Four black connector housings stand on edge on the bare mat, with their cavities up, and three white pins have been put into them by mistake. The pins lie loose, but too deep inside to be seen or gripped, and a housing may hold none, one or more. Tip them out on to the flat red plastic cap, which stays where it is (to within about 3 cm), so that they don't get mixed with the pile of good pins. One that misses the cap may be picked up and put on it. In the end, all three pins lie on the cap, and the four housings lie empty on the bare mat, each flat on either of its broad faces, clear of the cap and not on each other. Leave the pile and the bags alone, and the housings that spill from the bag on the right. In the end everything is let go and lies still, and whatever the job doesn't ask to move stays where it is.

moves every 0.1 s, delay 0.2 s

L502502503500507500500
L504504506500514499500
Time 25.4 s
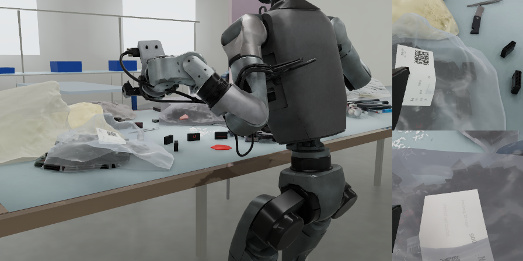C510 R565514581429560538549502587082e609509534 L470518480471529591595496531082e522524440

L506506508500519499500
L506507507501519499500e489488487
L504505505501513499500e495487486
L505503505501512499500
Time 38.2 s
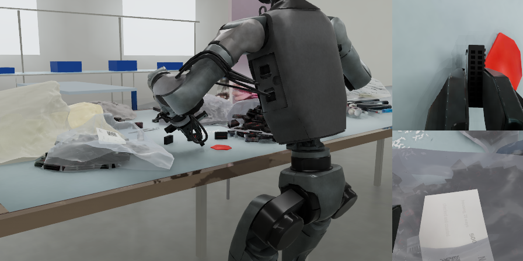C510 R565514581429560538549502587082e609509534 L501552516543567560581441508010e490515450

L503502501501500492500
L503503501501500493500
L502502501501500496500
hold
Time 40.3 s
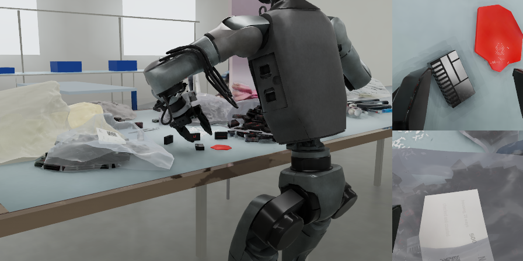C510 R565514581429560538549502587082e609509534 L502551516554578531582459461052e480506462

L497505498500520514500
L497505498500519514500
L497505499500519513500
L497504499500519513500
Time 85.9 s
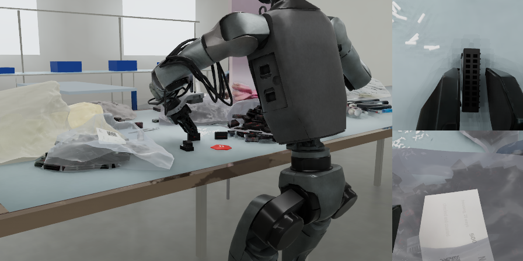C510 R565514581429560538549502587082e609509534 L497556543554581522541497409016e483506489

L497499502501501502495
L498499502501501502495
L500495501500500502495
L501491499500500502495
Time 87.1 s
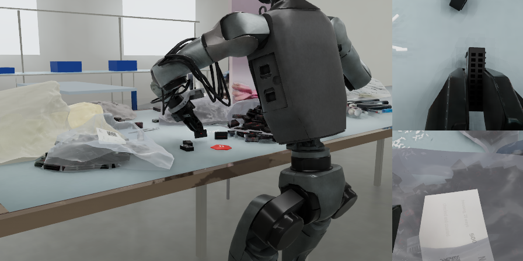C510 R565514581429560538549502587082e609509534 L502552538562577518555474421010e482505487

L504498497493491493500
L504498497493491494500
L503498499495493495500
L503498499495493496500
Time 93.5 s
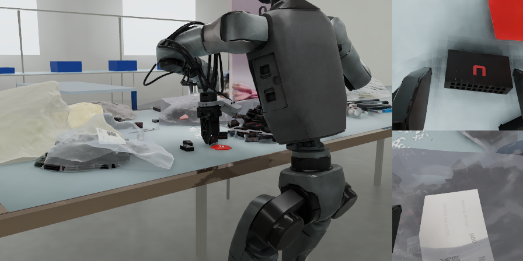C510 R565514581429560538549502587082e609509534 L507558532504600495456497410052e483495496

L498499504
L498499504
L498499504
L498499504
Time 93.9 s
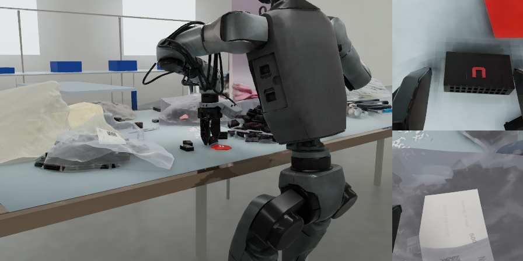C510 R565514581429560538549502587082e609509534 L507558532501600497451498413052e483495497

L498499504
L498499504
L498499504
L498499503
L499499502
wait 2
L501500499501503500500
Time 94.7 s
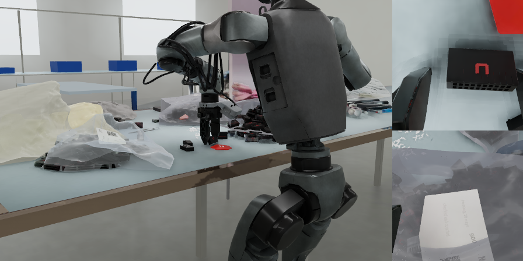C510 R565514581429560538549502587082e609509534 L507558533501600498451498413052e483494497

L502499498501505500500
L503500496500507500500
L502500496500506500500
L501500497500504500500
hold
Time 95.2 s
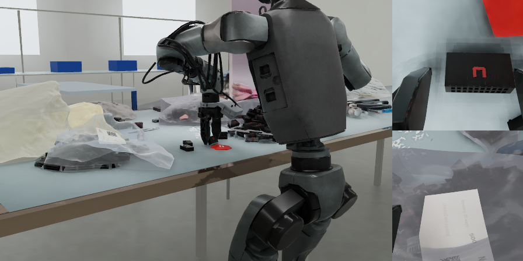C510 R565514581429560538549502587082e609509534 L507558532500600498447499415052e483494497

hold
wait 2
L500500500500500500492
L500500500500500500492
L500500500500500500484
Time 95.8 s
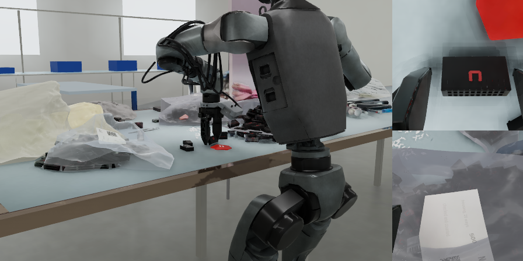C510 R565514581429560538549502587082e609509534 L508558531500600498445499417051e483494496

L500500500500500500484
L500500500500500500484
L500500500500500500484
L500500500500500500492
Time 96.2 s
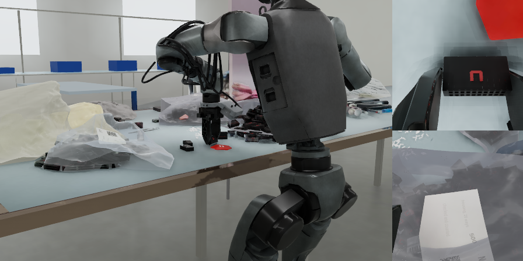C510 R565514581429560538549502587082e609509534 L508558531500600498445499417038e483494496

L500500500500500500492
L500498500498496493492
L500495500495491487490
L501495501493487481490
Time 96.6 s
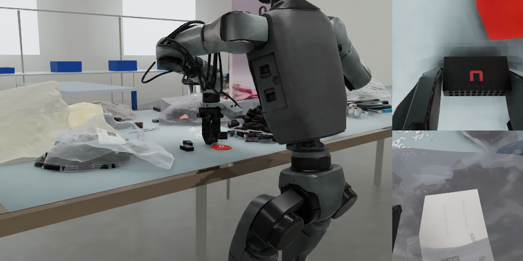C510 R565514581429560538549502587082e609509534 L508558531500600498444499417038e483494496

L503496501492487479490
L503497502492487478490
L502497503492486479490
L502498503493486479490
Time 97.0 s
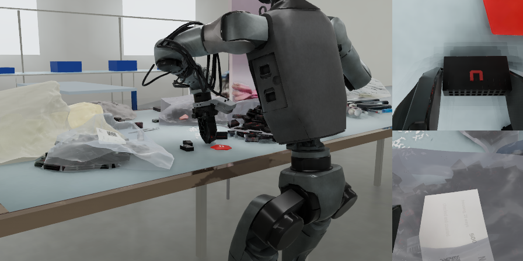C510 R565514581429560538549502587082e609509534 L507557532520598492456502410038e482495494

L502499503493486479490
L502500503493486478490
L502500504493486478490
L501500503494487481490
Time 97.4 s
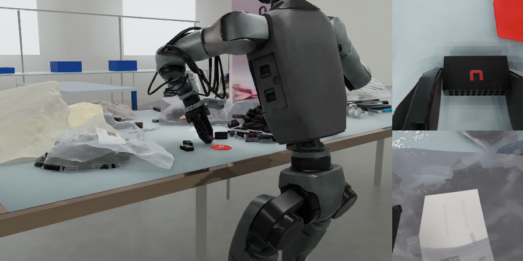C510 R565514581429560538549502587082e609509534 L507558532543590488471501404038e483499494

L500500503496489484490
L499501502497492488490
L499501501498495493490
L499501500499497497490
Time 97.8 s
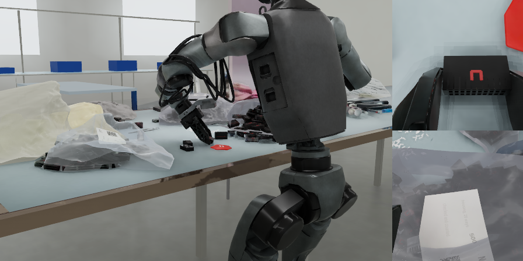C510 R565514581429560538549502587082e609509534 L508558532560579489483499401038e487504496

L500501498
L500501498
L500501498
L501501498
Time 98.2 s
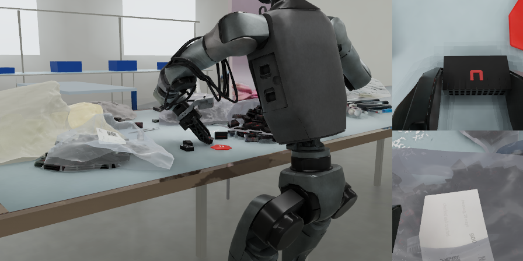C510 R565514581429560538549502587082e609509534 L508558533565576490486499401038e488506497

L501501499
L501501499
L501501499
L502501499
L502501499
L502501499
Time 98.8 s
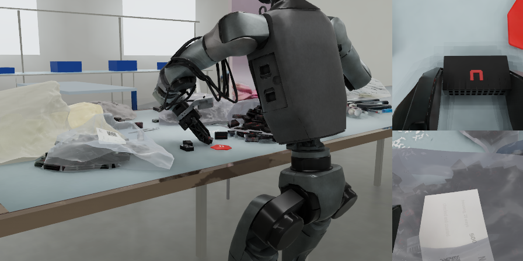C510 R565514581429560538549502587082e609509534 L507558533565576490486499401038e488506497

L501501499
L501501499500499507516
L500500499501499515516
L502500498502501522512
L504501498502501523500
L502502498502501524500
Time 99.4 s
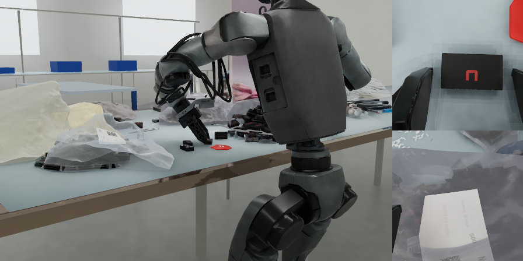C510 R565514581429560538549502587082e609509534 L506558533556582493489499401051e485502494

L501502498502500524500
L498502499502500524500
L497501499503499524500
L497502500503499524500
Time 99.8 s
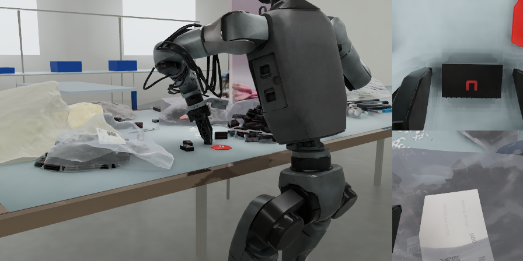C510 R565514581429560538549502587082e609509534 L507557533532595495488499401052e482496494

L497502500503500523500
L496502500502500516500
L496501500502499508500
L497500501
